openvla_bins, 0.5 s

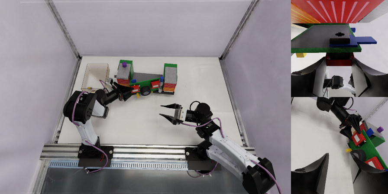R 87 68 810, -98 -17 11, 16 -99 -5, 41. L -87 -41 961, 79 -54 29, -2 -49 -87, 47. Camera 956, -1 -50 -87

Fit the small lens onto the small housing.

128 128 128 128 128 128 117 128 128 128 128 129 126 4
